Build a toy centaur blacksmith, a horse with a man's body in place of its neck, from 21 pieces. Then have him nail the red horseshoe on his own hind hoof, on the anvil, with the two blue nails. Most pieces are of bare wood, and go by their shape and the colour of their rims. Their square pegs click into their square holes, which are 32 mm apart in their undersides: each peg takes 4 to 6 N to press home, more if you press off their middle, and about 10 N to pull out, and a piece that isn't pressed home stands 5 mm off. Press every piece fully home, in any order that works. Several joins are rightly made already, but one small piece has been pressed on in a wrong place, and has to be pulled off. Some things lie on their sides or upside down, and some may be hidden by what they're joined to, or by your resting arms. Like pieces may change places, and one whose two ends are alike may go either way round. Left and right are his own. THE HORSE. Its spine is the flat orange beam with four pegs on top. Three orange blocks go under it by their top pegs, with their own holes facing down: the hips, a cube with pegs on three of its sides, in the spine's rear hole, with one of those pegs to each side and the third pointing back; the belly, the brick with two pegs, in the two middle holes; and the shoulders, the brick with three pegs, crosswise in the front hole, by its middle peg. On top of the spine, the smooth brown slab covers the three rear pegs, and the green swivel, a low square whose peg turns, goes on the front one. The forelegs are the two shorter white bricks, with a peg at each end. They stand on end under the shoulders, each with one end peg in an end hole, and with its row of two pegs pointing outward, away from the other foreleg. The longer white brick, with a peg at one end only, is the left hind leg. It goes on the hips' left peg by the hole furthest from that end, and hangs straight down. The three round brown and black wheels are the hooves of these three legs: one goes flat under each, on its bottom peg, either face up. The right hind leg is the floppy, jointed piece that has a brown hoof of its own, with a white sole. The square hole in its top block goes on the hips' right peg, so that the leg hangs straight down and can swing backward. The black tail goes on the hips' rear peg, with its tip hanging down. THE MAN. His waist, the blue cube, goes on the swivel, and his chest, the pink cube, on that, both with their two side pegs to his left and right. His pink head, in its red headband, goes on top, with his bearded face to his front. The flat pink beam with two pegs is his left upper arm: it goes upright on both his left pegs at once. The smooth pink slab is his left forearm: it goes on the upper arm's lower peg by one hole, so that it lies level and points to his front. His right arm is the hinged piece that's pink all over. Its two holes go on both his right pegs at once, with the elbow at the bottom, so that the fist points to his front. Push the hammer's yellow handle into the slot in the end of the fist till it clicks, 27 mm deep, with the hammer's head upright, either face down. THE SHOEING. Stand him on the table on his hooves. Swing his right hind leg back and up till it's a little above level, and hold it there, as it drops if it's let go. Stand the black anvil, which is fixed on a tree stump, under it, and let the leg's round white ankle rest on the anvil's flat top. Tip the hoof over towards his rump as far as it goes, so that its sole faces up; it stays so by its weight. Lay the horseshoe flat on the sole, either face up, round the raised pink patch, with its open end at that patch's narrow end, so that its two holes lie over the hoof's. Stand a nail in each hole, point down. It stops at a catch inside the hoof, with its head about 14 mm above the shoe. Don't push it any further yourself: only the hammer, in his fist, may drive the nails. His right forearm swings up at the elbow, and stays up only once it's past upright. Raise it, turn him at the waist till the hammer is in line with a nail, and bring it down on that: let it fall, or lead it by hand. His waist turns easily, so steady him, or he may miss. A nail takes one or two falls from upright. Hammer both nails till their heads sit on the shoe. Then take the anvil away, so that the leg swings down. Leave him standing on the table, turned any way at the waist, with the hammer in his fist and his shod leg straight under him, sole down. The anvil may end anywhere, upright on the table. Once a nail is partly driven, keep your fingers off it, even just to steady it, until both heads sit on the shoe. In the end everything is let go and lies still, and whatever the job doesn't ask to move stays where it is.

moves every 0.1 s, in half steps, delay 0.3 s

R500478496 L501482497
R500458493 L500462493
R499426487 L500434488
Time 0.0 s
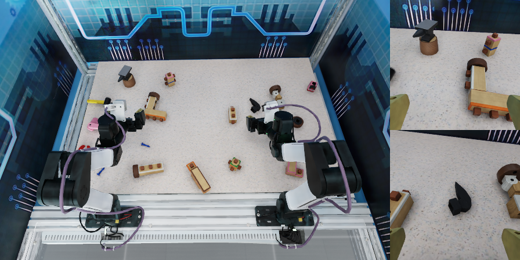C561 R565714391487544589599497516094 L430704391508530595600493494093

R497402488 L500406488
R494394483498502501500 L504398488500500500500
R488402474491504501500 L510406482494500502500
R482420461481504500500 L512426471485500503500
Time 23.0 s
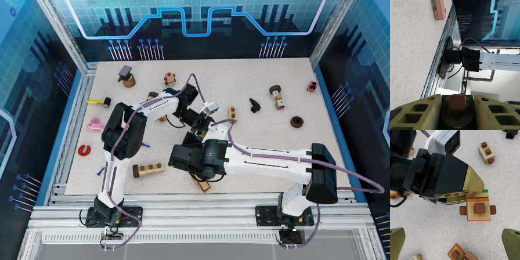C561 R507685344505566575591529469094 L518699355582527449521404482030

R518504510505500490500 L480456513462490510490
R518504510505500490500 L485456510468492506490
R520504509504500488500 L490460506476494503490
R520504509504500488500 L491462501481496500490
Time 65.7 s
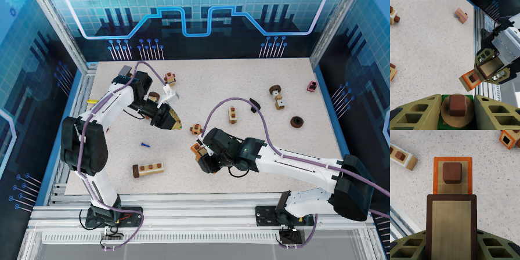C561 R505706338455585527575519564031 L485686360583551479512446417030

R461448499489442538490
R447478498485442536490
R438492499483444537490
R430494502485444540490 L481500500
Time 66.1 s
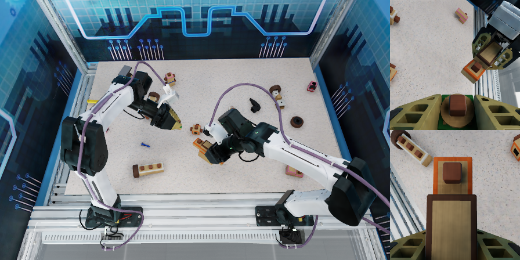C561 R507702342442581510557531576031 L485686360583551479512446417030

R425488510489448545490 L462502500
R421484517492450548490 L438502499
R423482521494452549490 L421502503
R441472512495462541490 L438506499
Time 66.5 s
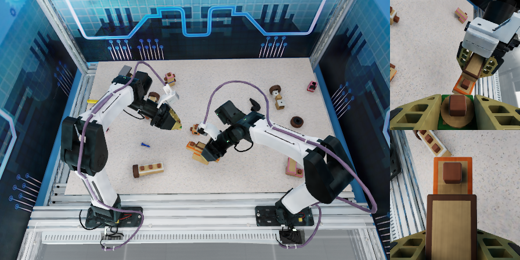C561 R500709343435575486536546581031 L484686359583551479511446416030

R452468507496468538490 L484510494494502502490
R460464504494472535490 L520514490492504503490
R463468505491474530490 L534516495492502503490
R472474501488478522490 L533516500492500503490
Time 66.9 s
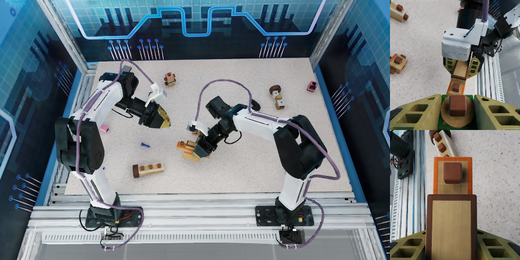C561 R491713347430564470513554583031 L475685361584551482513449415030

R487466494487484518490 L527514509494496502490
R496456493488490515490 L521514510496494500490
R500450496489494512490 L521514510497494499490
R500452496488494510490 L520512509
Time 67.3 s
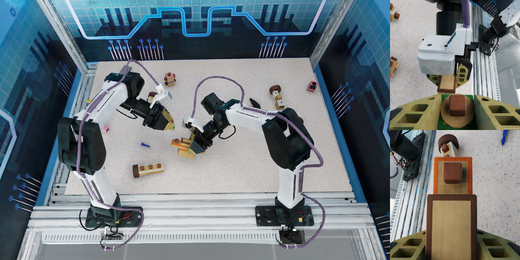C561 R486713350427558463499553584031 L479685359583551478510447416030

R500454496488494510490 L520512506
R500456496487494509490 L519512504
R500462493485496507490 L515512502
R498466489485496507490 L508512502
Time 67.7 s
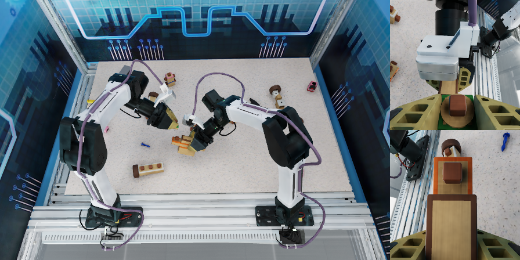C561 R486711352427556462496553585031 L482685360583552479511447416030

R496468486485496507490 L504510502
R495470484487496509490 L503510501
R494470487487496509490 L502508499
R494470487487498509490 L502508499
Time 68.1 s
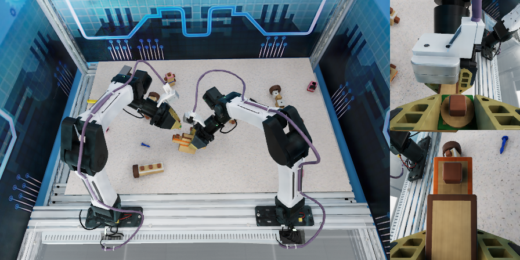C561 R487709353427556461496553585031 L484685360583552479512447416030

R494470487487498509490 L502508499
R492470488488498508490 L502508499
R492470488488498508490 L502508499
R492470488488498508490 L502508499
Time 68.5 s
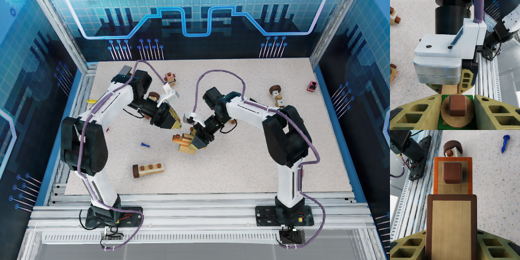C561 R487709353427556460495553584031 L484685360583552479512447416030

R492470488488498508490 L502506499
R492470488488498508490
R494474490488498508490
R496480491492498505490
R497490492492500503490
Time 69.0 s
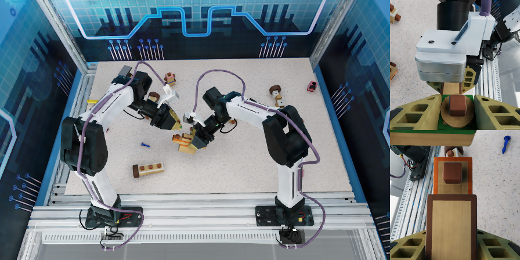C561 R487708352427555460495554584031 L484687360583552479513446417030

R498496494
R500496496
R500498496
R500498496
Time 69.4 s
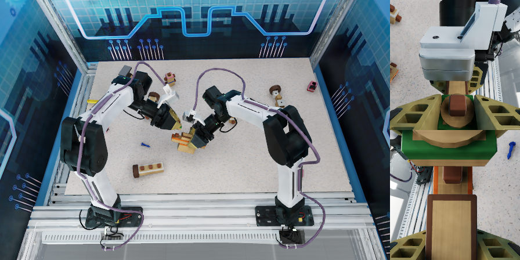C561 R486706352426552458493556582031 L484687360583552480513447417030

R500498496
R500498496
R500498496
R500498496
R500498496
hold
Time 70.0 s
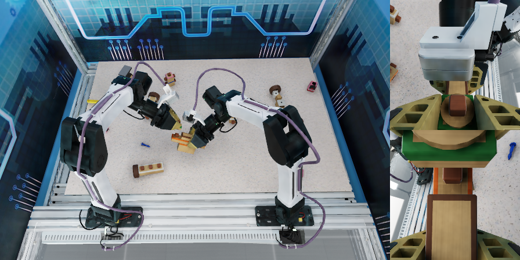C561 R486706352425552458493557582031 L484687360583551480513446417030

hold
hold
hold
R502496503
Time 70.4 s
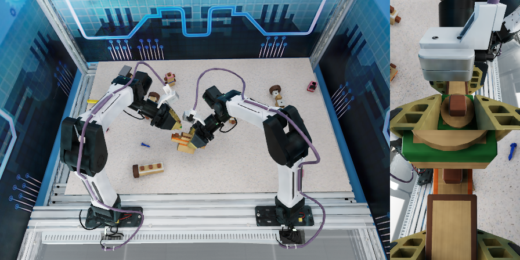C561 R486705351425551457492557582031 L485687360583551480513446417030

R503492508501500502490
R503488512
R504484517
R499484517
R491486515
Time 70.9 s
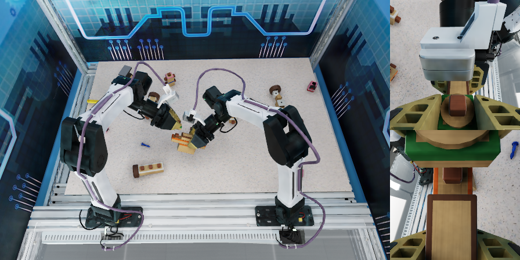C561 R486705351425551457493558581031 L485687360583551480513446417030

R491488513
R495490510
R499494506
R498498504
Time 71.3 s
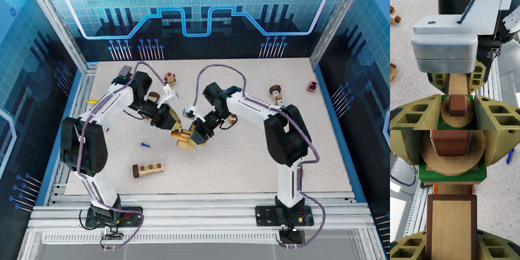C561 R486702353425550458493558581031 L485687360583551480513446417030

R498500504
R498500504
R498500504
R498500504
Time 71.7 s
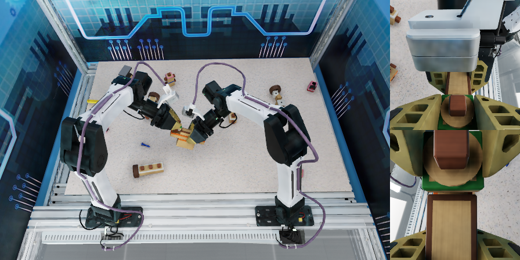C561 R486701354425550457493559581031 L485687360583551480513446417030

R498500504
R498500504
R498500504
hold
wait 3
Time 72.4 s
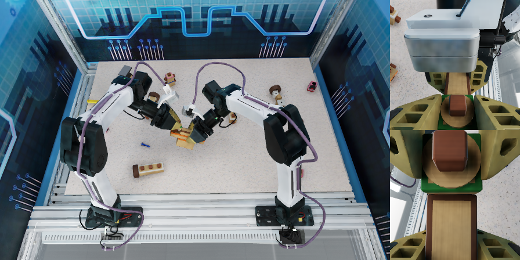C561 R485701354425550457493558581031 L485687360583551480513446417030

R502498503
R504494507
R505492508
R508490509499500498490
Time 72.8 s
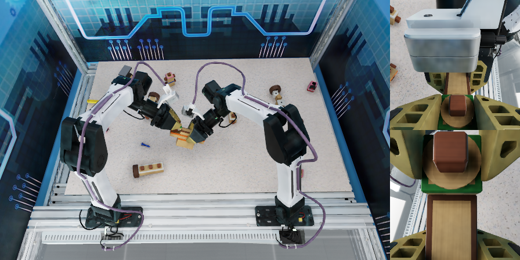C561 R485701354425550457492557581031 L485687360583551480513446417030

R509486513
R510484515
R508486516
R507488515 L497504499
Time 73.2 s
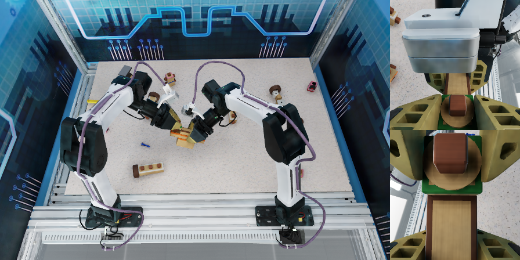C561 R486700354426551456492559581031 L485686360584551480512446416030

R503492512 L497504499
R503494508 L497504499
R503494508 L497506499
R503494508 L497504499
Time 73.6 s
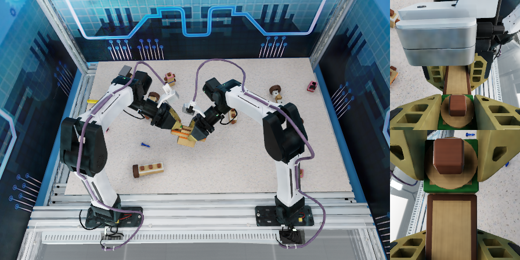C561 R487699355426551456492559580031 L485686360584550480512447416030

R503494508 L497504499
R502496506 L497504499
R502496506 L497504499
R500498504 L497504499
R500498504 L497504499
R500498504 L497504499
R500498504 L499504498
R500498504
R500498504
R500498504
R500498504
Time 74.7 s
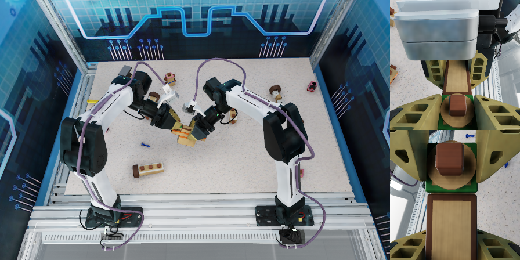C561 R487699356426550456492559581031 L485686360584551480512447416030

R500498504
R500498504
R500498504
R500498504
R500498504
R500498504
R500498504
R500498504
R498486508504500507490 L494512494494502506490
R499472513508502512490 L489522490493502512490
R496460517508502516490 L486530485489502516490
R495448522510502522490 L481540481487502520490
R495438525512502526490 L477546479485502524490
R495432525513502527490 L476550477483502525490
R493426526512502530490 L475554476482502528490
R493426526512502530490 L475552476482502528490
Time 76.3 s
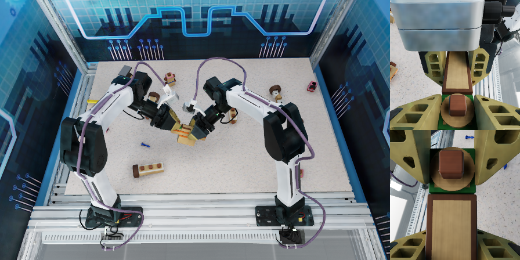C561 R487698356425550456492558581031 L484687360583552480513446417030

R494420528512502533490 L474558474481502529490
R492414529514502536490 L470562472480502532490
R492410531515502538490 L469566470477504534490
R490406533516504540490 L467572467476504537490
R490402533517504541490 L464574466476504537490
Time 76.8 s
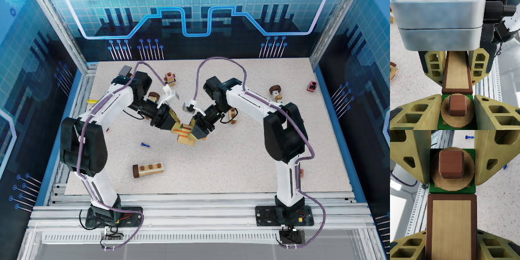C561 R487698356426551456492558581031 L484687360583552480513446417030

R490404533515502542490 L466574465476504537490
R490404533515502542490 L466574465474504538490
R490404533515502542490 L466574465476504537490
R490404533515502542490 L466574465476504537490
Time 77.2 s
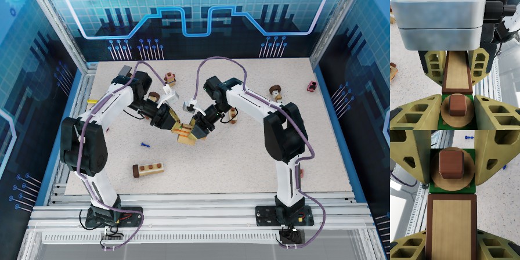C561 R487698357426551457492558581031 L484686360583552480513446417030

R490404533515502542490 L466574465476504537490
R490404533515502542490 L466574465476504537490
R490404533515502542490 L466574465476504537490
R489404531515502542490 L466574465474504538490
R490404533515502542490 L466574465476504537490
R490404533515502542490 L466574465476504537490
R491416527514502536490 L469566470478502533490
R492426524512502530490 L474556474482502528490
R493438519510502527490 L479546478485502524490
R495450515509500521490 L482538483489502519490
R498462511505500516490 L487528487493502514490
R497472507505500511490 L490518492495502510490
R499482506503500508490 L494512494497500507490
R499488503502500506490 L496508498499500503490
R500494500501500502490 L498502501501500502490
R500494500
R501500497500498500490 L499498503502500499490
R502506496499498498490 L503494505503500498490
R503512493498498494490 L504490507506500494490
R502518492497498492490 L505484508507500493490
R503518491497498492490 L506484510507500493490
R503518493497498492490 L506484510507500493490
R505518492497498492490 L506484510507500493490
R505518492497498492490 L506484510507500493490
R503518493497498492490 L506484510507500493490
R503518493497498492490 L506484510507500493490
R503518493497498492490 L505484508507500493490
R503518491497498492490 L505486508507500493490
R503518491497498492490 L505486508507500493490
R503518491497498492490 L505486508507500493490
R503518491497498492490 L505486508507500493490
R503518491497498492490 L505486508507500493490
R503518491497498492490 L505486508507500493490
R505518492497498492490 L504486507506500494490
R506516494497500492490 L506486506506500494490
R506516494497500492490 L506486506506500494490
R506516494497500492490 L506486506506500494490
R506516494497500492490 L506488506506500494490
R506516494497500492490 L506486506506500494490
R504516495497500492490 L503488505506500494490
R504516495497500492490 L503488505506500494490
R504516495497500495490 L505488504504500495490
R504514495497500495490 L505488504504500495490
R504516495497500495490 L503488505506500494490
R504516495498500494490 L505488504506500494490
R504516495498500494490 L505488504504500495490
R498488501500500507490 L494514499499500506540
R491458508503500519490 L484538494495500518540
R490456506502500522490 L483540492494500520540
R489454505502500522490 L485540491493500519523
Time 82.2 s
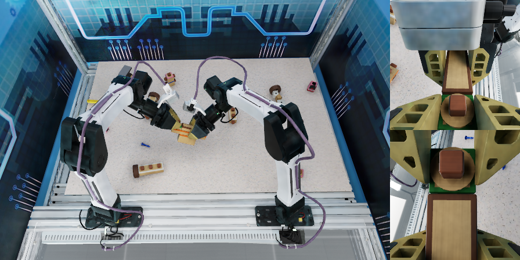C561 R487698357426551457492557582031 L485686360583552480513447416038

R494454509496504519490 L485538491493500519514
R500452514490510518490 L485536491492500517500
R507452522484516515490 L485536491492500517500
R515450526477522512490 L485536491492500517500
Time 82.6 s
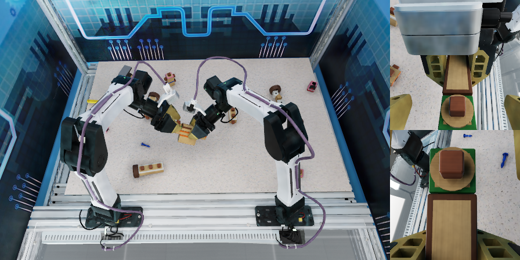C561 R487699357426552457493557582031 L485686361583552481513448416089

R518450529472526511490 L466526496492500517500
R520450528466528510490 L448514500493500519500
R524448527462530508490 L441510504494494520500
R526448526459532507490 L438512511495486525500
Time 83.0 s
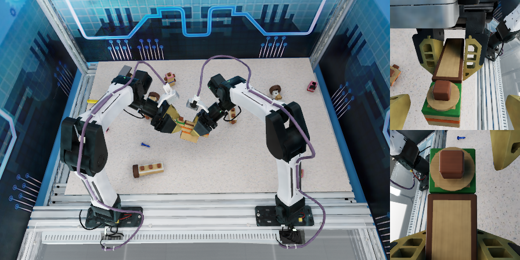C561 R490698361424551460501562579031 L484687361583552481513448416091

R526448526458534505490 L463534502493478530500
R526448526457534506490 L487542499496470534500
R526448526458534508490 L503548501499462536500
R528448525458534508490 L514550510504456536500
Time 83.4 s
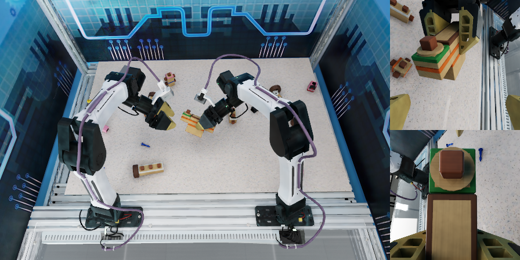C561 R496698366421550465516572567031 L479686364581556485519450415091

R528448525459534507490 L518554524508452535500
R528446525459534507490 L517558534511446536500
R528446525459534507490 L514556541513444535500
R527444528461534506490 L514552544513442535500
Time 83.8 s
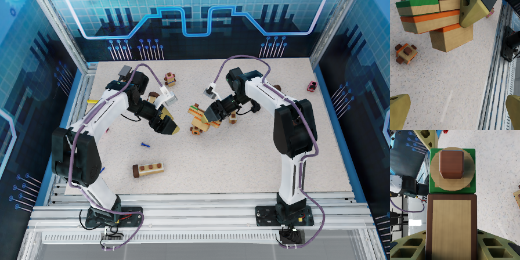C561 R502698372418549471532581549031 L481690361574566495537452420091

R527444528461534506490 L510548546514440534500
R527442530464534507490 L508548545517438534500
R527440535466534505490 L505548544519438533500
R528438539467534504490 L503544546522438534500
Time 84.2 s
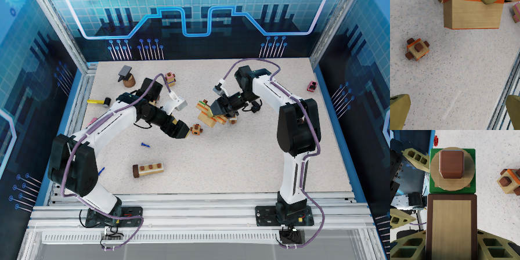C561 R509698376416549476544586525031 L487697363564577509558461428091

R529442541467534504490 L502544548522436534500
R530450540466534503490 L501550549520436535500
R531458537464534499490 L500558548518436536500
R532462539463534498490 L499556550520436535500
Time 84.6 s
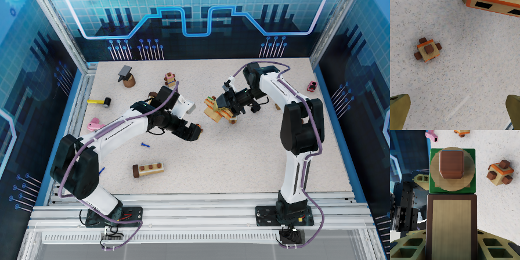C561 R515696380415549482550586500031 L493703364549584525576473441091

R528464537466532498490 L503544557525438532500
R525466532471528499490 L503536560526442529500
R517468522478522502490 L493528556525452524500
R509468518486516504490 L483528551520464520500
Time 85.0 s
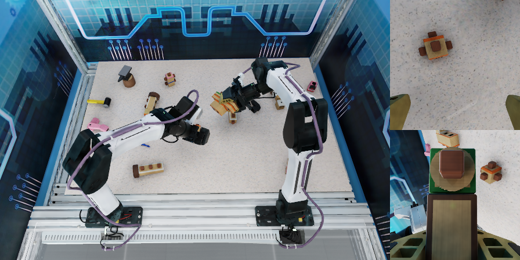C561 R521694385415551488553582477031 L497712365528589535590488459091

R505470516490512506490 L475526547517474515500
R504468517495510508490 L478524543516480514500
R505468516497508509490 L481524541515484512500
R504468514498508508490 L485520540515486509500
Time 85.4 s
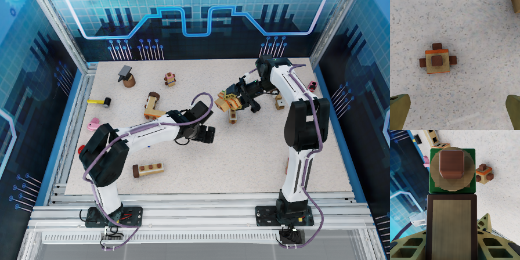C561 R524694387416554490553576462031 L500717370515589543596497473091

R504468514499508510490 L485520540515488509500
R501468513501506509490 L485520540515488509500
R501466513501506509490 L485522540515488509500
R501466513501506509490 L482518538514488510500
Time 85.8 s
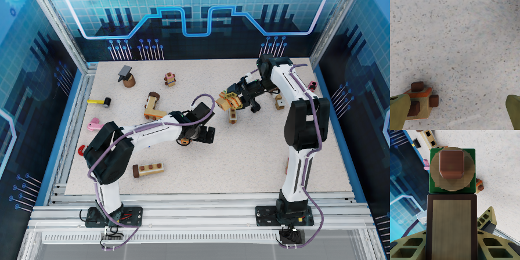C561 R525694388417554490553573457031 L500720371513589543597498475091

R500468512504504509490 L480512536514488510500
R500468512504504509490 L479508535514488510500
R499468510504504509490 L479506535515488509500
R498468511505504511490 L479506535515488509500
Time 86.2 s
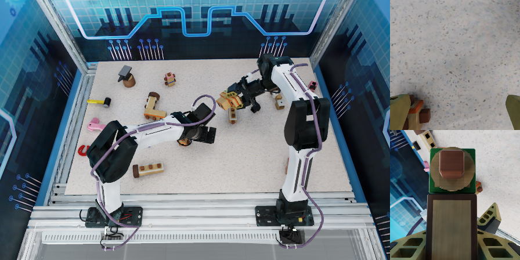C561 R525694388417555491552572455031 L501722372513589544597498476091

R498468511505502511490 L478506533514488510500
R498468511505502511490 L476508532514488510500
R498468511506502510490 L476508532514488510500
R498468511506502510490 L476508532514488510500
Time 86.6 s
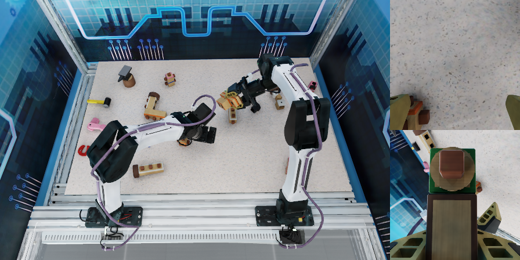C561 R526694388417555491552571454031 L501722372513589544597498476091

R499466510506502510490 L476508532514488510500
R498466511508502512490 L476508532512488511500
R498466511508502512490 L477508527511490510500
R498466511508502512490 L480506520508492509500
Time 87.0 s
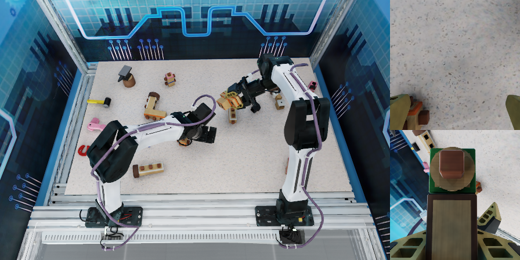C561 R526694389417555491553571453031 L501722372513588545597498476091

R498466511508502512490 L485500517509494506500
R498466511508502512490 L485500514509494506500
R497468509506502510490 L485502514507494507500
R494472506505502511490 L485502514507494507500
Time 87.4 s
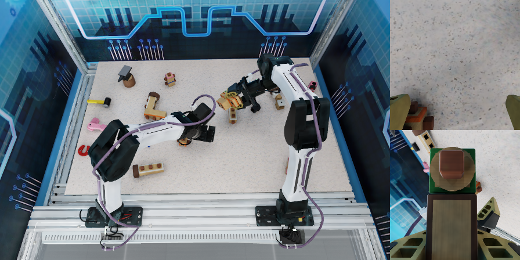C561 R526694389417555491553571453031 L500723374511588546597500478091

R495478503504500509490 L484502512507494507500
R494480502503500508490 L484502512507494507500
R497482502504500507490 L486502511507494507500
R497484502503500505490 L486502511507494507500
